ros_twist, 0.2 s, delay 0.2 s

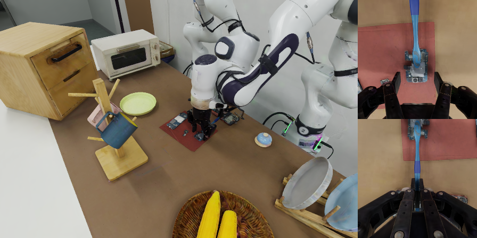R 335 133 50, 35 4 -94, 12 -99 0, 9. L 474 149 20, 0 0 -100, -8 100 0, 63. Camera 898 574 638, -44 -60 -67, -80 59 0

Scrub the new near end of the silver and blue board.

right_twist: {linear: {x: 0.000, y: 0.000, z: 0.000}, angular: {x: 0.00, y: 0.00, z: 0.00}}
right_gripper: {position: 0.000}
left_twist: {linear: {x: 0.012, y: 0.003, z: -0.029}, angular: {x: 0.00, y: 0.00, z: 0.00}}
left_gripper: {position: 0.062}
